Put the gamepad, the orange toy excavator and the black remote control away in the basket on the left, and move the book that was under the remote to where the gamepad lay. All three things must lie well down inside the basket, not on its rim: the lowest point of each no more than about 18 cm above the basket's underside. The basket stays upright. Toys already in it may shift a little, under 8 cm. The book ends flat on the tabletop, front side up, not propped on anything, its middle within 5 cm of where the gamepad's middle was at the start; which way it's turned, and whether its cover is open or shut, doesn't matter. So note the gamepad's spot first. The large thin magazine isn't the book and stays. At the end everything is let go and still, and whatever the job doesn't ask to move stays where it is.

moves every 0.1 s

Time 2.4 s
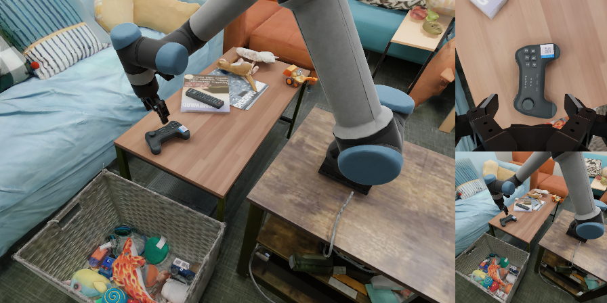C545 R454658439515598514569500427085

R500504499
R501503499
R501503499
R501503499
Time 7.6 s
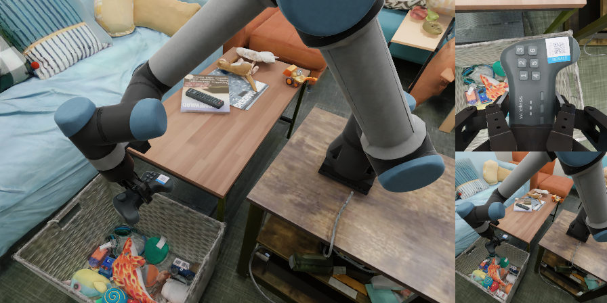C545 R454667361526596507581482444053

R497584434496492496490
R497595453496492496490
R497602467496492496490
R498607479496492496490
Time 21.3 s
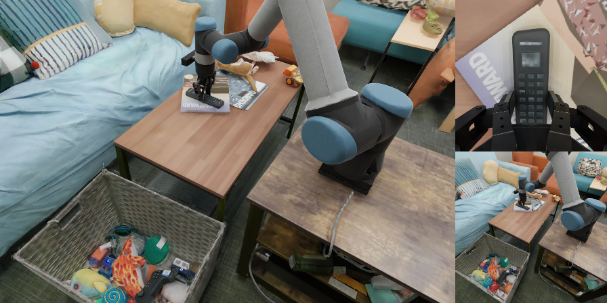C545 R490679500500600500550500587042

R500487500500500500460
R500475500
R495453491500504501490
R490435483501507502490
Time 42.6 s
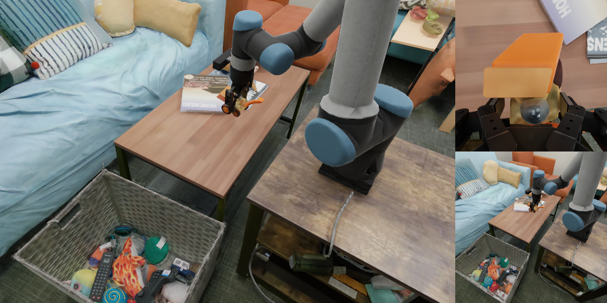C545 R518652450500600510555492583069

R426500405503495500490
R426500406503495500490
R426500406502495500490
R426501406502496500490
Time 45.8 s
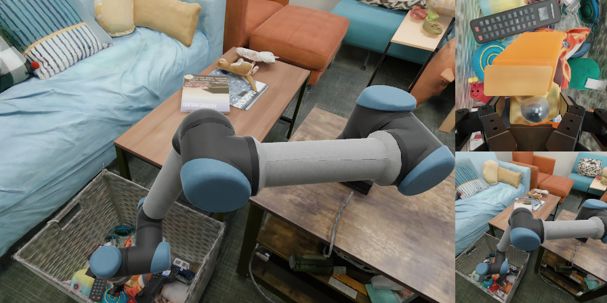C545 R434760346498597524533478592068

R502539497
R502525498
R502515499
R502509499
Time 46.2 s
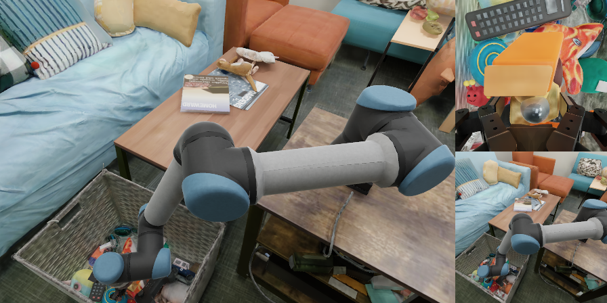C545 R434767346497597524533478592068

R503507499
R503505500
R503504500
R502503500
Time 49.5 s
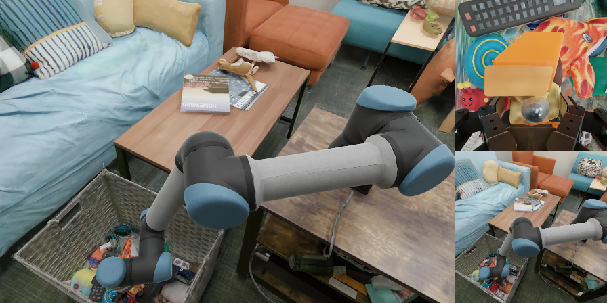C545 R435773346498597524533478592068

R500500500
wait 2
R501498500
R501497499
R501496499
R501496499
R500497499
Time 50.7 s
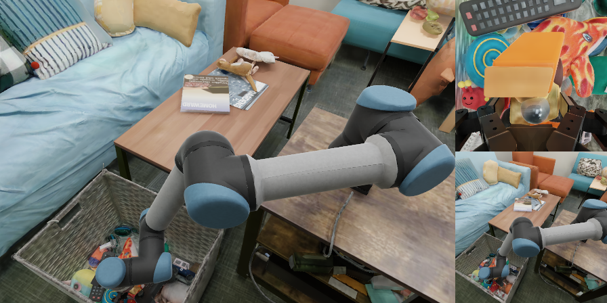C545 R435772345498597524533478592077

R499498500500500500515
hold
hold
hold
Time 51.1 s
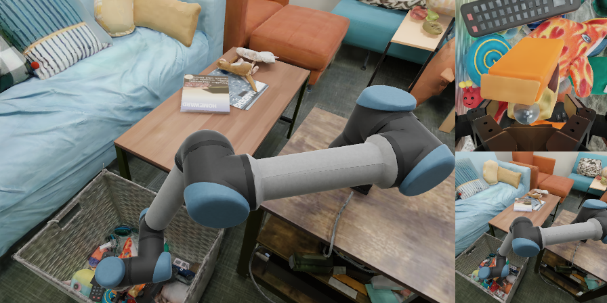C545 R435772345498597524533478592085

hold
R501488497
R501476494
R502452489
R502432485
R502413487
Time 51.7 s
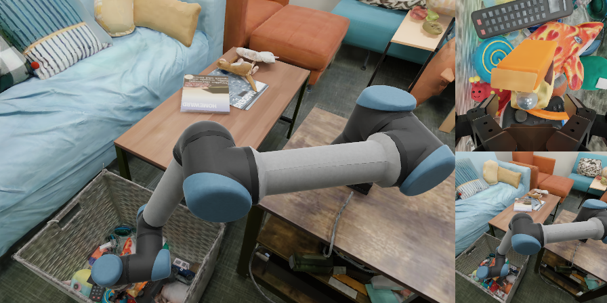C545 R435762343498597524533478592085

R502400489
R502391493500498500500
R502387496500496500500
R502384498499490499500
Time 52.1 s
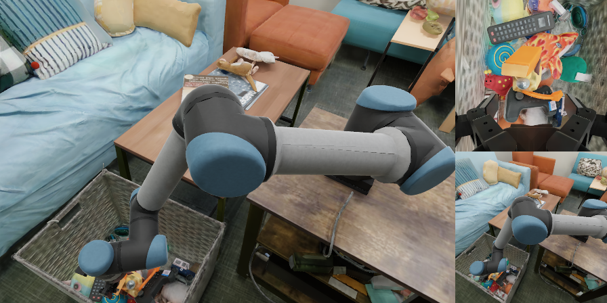C545 R435737341498597524532478592085

R502383499499486498500
R502383500499482497500
R502383500498479497500
R503383503498478497500
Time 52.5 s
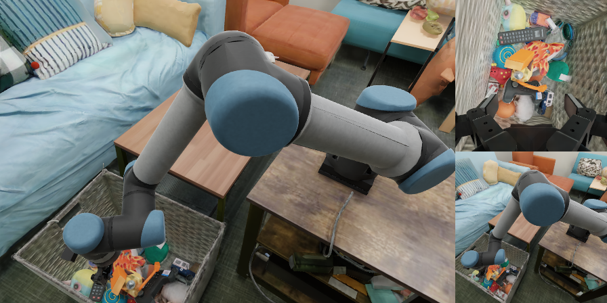C545 R435709341496597523518478596085

R503384506498477497500
R505385515498477497500
R508387523499477497500
R512393539499477497500
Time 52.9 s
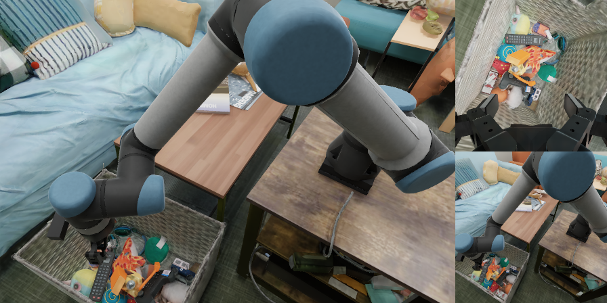C545 R436681343494598520499479598085

R515400551499477497500
R520414568498477497500
R523426581498477497500
R526444593498477497500
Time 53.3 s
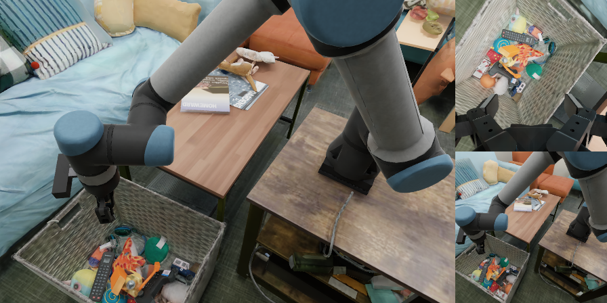C545 R440659358493598518480481596085

R529458601498478497500
R530474607499478497500
R531485610499478497500
R531494612499477497500
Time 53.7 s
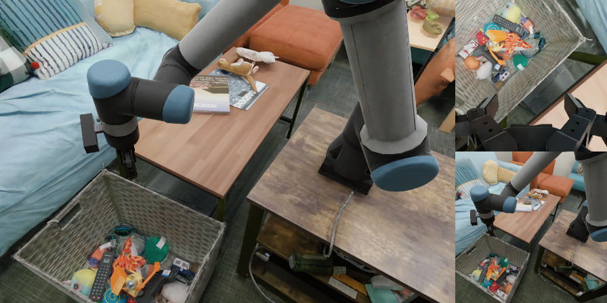C545 R447651383493599515462483591085

R532499613498477497500
R532502613498477497500
R532504614498477497500
R532505613498477497500
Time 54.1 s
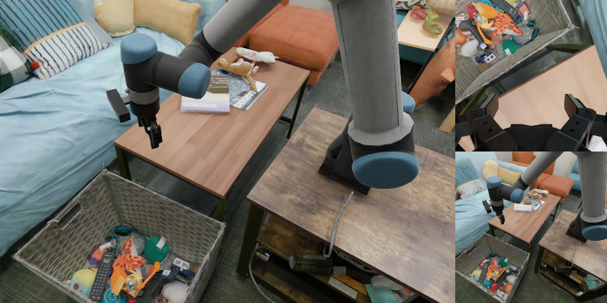C545 R454651410493599512445486582085

R532505614498477497500
R532505614498477497500
R532505614499477498500
R532505614499477498500
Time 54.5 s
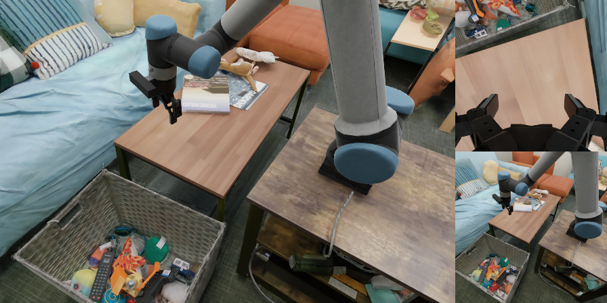C545 R462652437493599509430488570085

R533506614499477498500
R532506614498477497500
R532507614498477497500
R532507614498478497500
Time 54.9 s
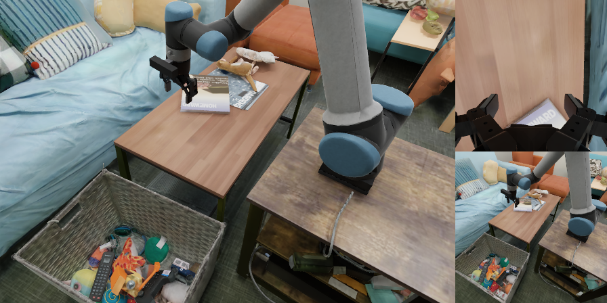C545 R469653464493600507417491555085

R532507615498478497500
R532507615498478497500
R532507615498477497500
R533507615498477497500
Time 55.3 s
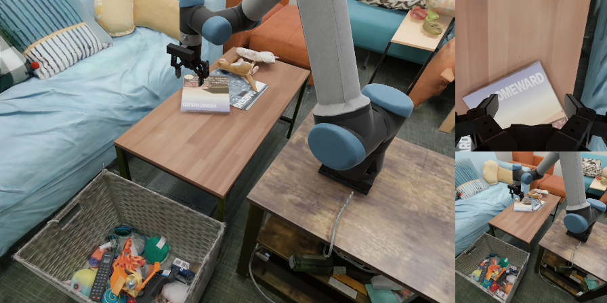C545 R477654491495600504408494539085

R533507615498477497500
R533507615498477497500
R533508615498477497500
R532508612498478497500
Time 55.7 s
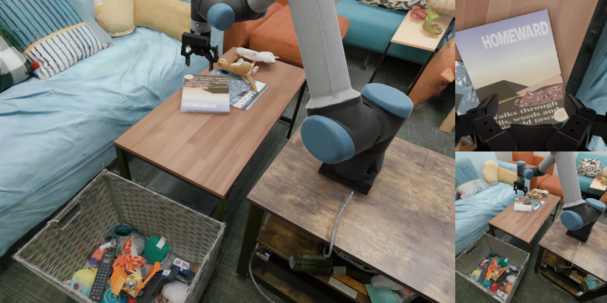C545 R484655518497600502402496521085

R532508610498478497500
R529507597499481497500
R526507586499483498500
R520506564499487498500
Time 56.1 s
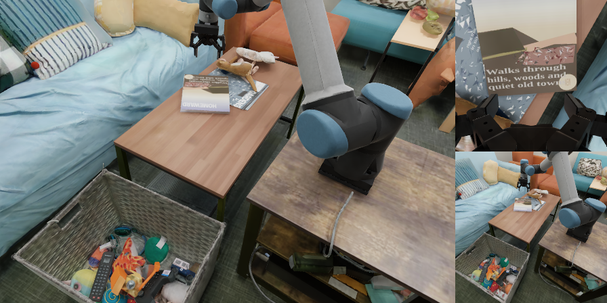C545 R491656541499600501400498504085

R515505546499491499500
R510505532499494499500
R507505522500496499500
R505504515
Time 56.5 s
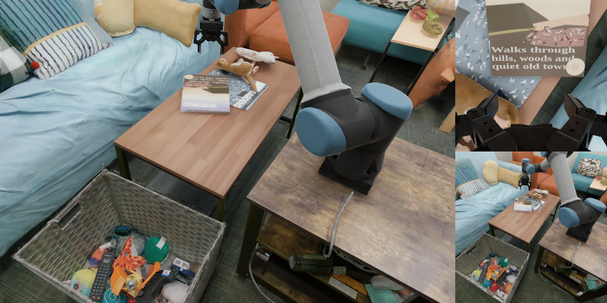C545 R494656550499600500400499498085

R504504510
R503504506
R502504504
R502504503
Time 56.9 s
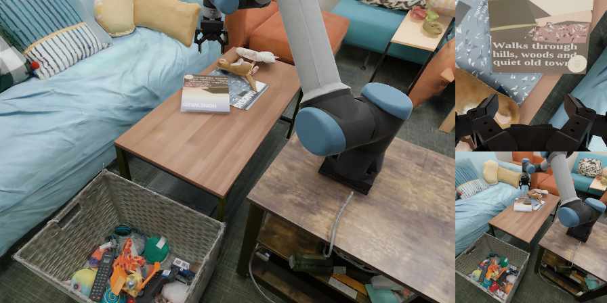C545 R494656552500600501400500497085

R502504502
R501503501
hold
hold
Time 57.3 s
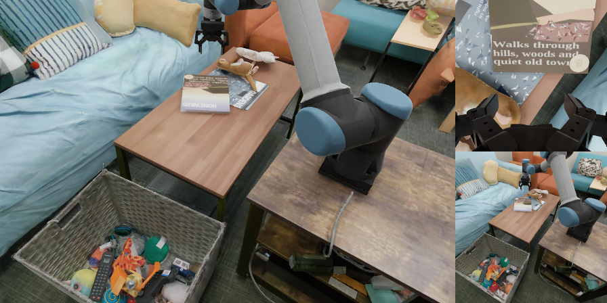C545 R495657552500600500400500497085

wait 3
R499511502
R498523504
R497537506
R496548507500501500500
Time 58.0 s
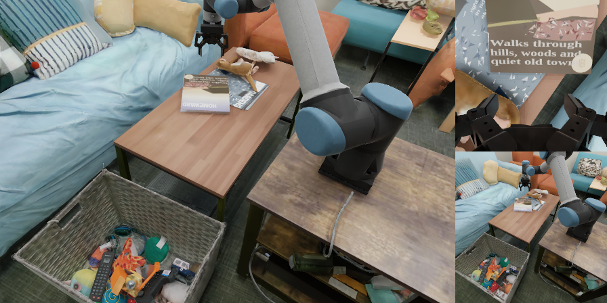C545 R494662553500600500400500497085

R497550506
R497549505
R498546503
R499543502
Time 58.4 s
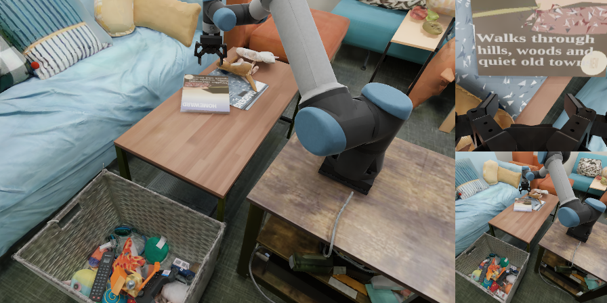C545 R494674554500600500400500498085

R499540501
R499536500
R499527500
R499518500
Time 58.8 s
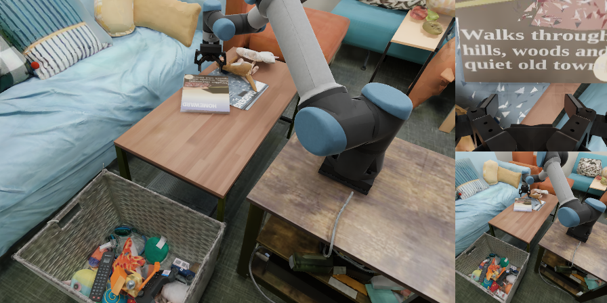C545 R494682554500600500400500498085

R499510500
R499505500
R499502500
hold
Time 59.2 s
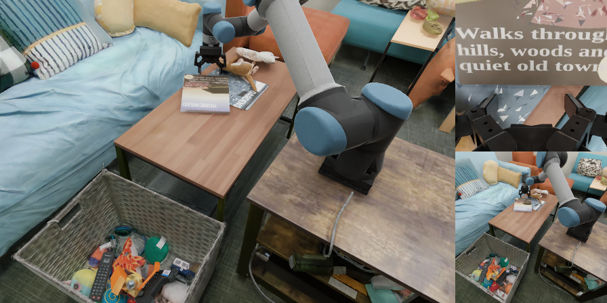C545 R494684554500600500400500498085

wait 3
R500499495
R500499490
R502499482500502500500
R504498475500504500500
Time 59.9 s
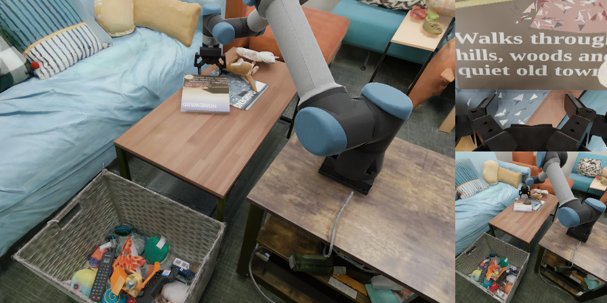C545 R494685552500600500400500498085

R507497463500507500500
R509497454500510500500
R510497445500513500500
R510497440500514500500
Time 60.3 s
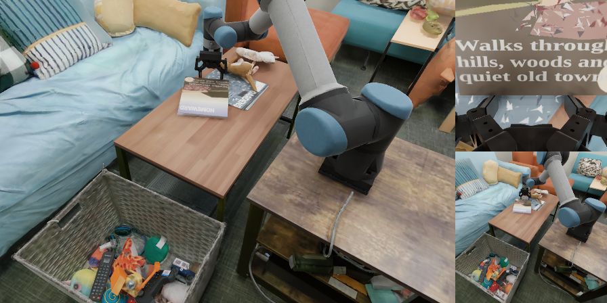C545 R495685543500600500400500506085

R508497436500515500500
R507497435500515500500
R505497434500515500500
R503497434500515500500
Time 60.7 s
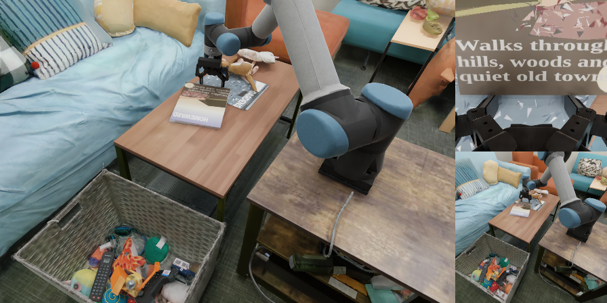C545 R497685528500600500402500518085

R501498433500515500500
R499498433500515500500
R497498433500515500500
R495498434500515500500
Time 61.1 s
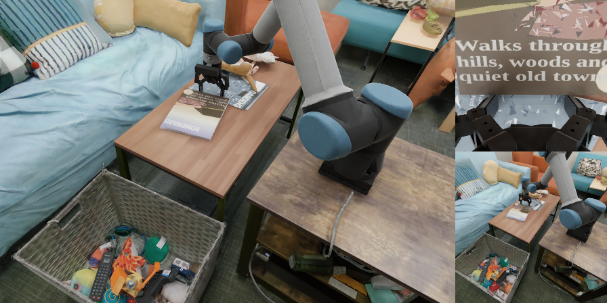C545 R497685512500600500405500531085

R493498434500515501500
R491498434500515501500
R489499434500515501500
R487499434500515500500
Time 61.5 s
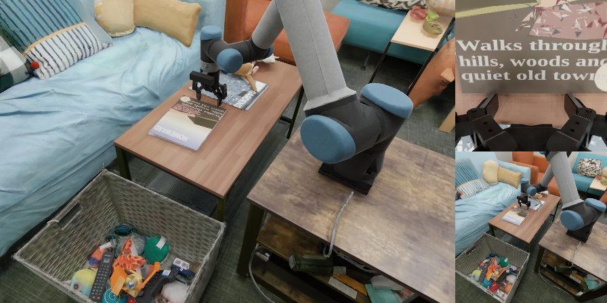C545 R494685497500600500409500542085

R484499435500515500500
R483499436500515500500
R480499437500515500500
R479498437500516500500
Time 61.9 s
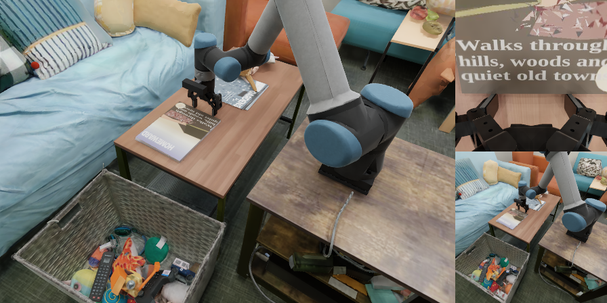C545 R490685482500600501416500554085

R480498444499514500500
R482498451500512500500
R487498465500508501500
R492498477500505501500
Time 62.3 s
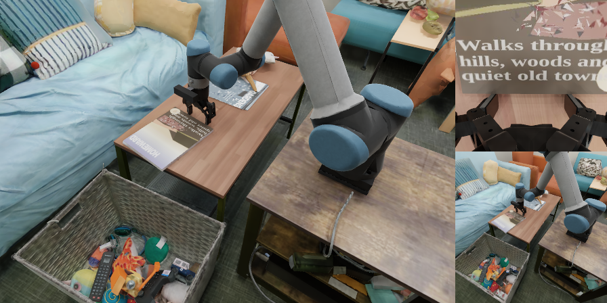C545 R486685470500600500422500562085

R496498487
R498497493
R499497496
R500497497
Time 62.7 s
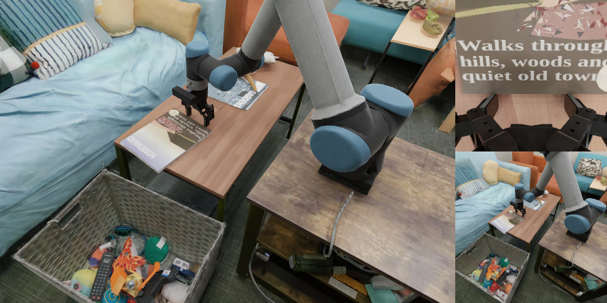C545 R485685468500600500423500563085

R500498498
R500498499
hold
hold
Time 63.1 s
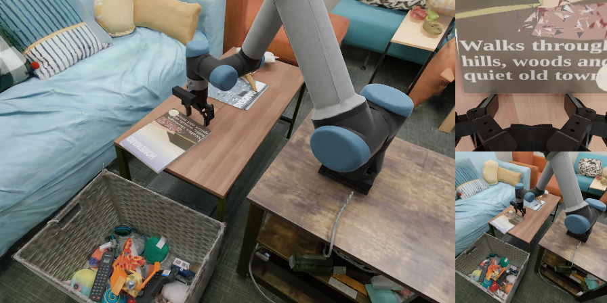C545 R485685468500600500423499563085

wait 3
R507493508
R513486516
R514462518
R514440517
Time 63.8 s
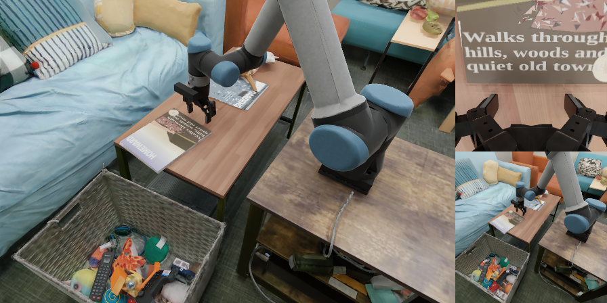C545 R486681470499600500423499563085

R510427512
R507420507
R505431504
R503443502
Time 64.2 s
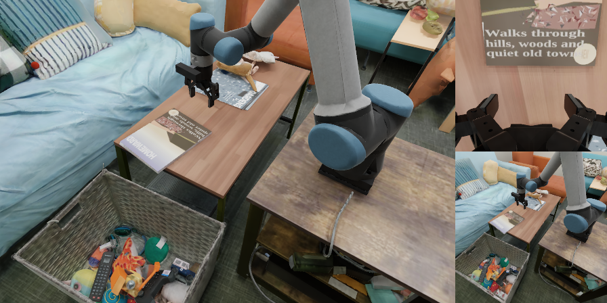C545 R488663472500600500422500563085

R502461502
R501476502
R500487502
R500493503
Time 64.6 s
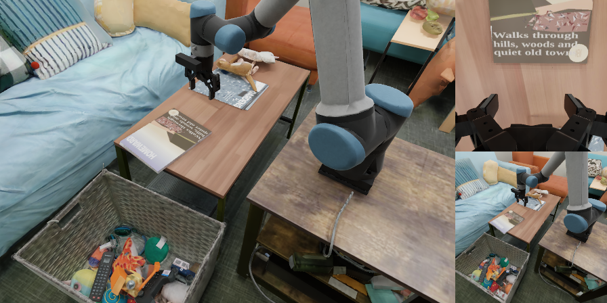C545 R489656472500600500422500563085

R500496503
R500498503
R500499502
hold
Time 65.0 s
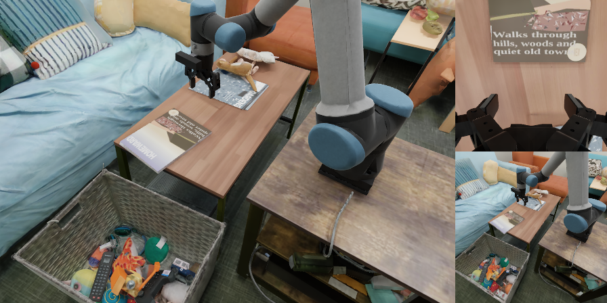C545 R489655472500600500423500563085

hold
hold
hold
hold
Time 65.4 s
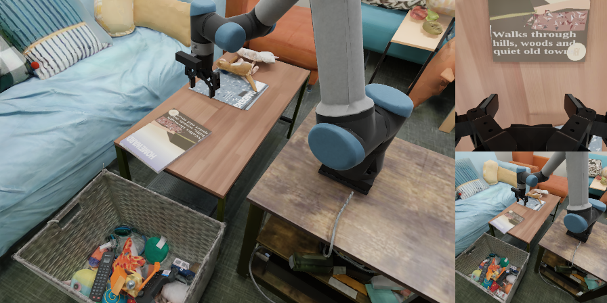C545 R489655473500600500423499563085

hold
hold
hold
hold
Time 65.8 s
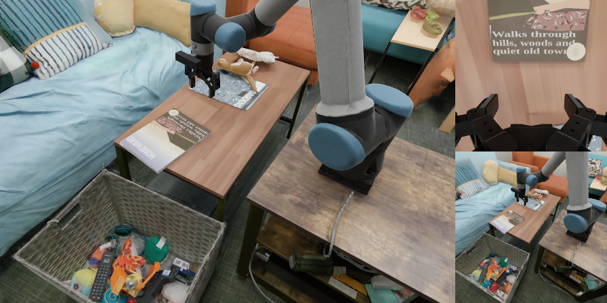C545 R488655473499600500423499563085

hold
hold
hold
hold
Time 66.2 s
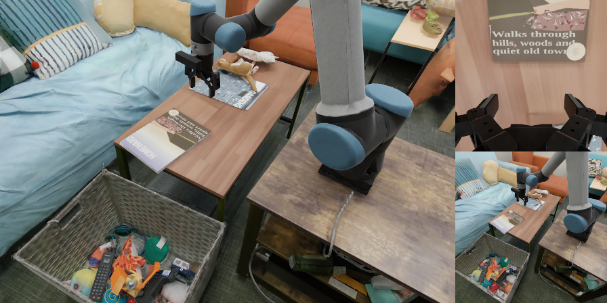C545 R488655473499600500423499563085

done
